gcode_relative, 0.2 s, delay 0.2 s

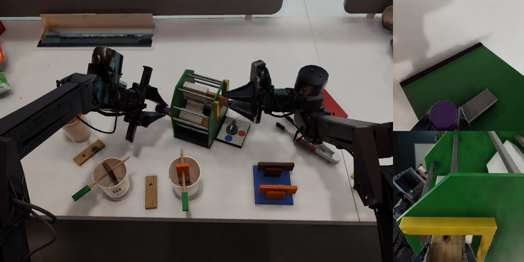R 505 -24 121, 2 100 0, -1 0 -100, 26. L 504 129 84, 37 -58 -72, 74 -28 61, 18. Camera 8 8 711, 57 5 -82, 4 -100 -4

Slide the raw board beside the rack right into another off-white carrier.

T1 G91 G1 X-0.3 Y0.4 Z0.1 A0.0 B0.0 C0.0 S0.0
T2 G91 G1 X0.0 Y0.0 Z0.0 A0.0 B0.0 C0.0 S5.2
